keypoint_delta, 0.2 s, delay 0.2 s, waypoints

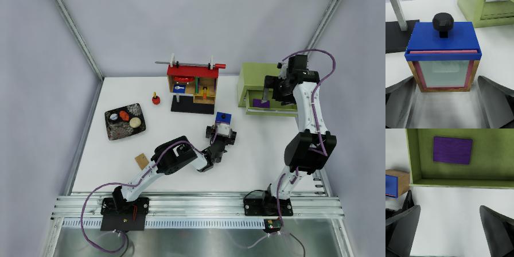R 343 729 576, -6 86 50, 99 11 -7, 88. L 139 917 550, 26 0 97, 97 -1 -26, 90. Camera 951, -1 86 51, 100 1 0

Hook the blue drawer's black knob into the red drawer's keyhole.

R500500500495499500505500500 L503494510443501517542499487
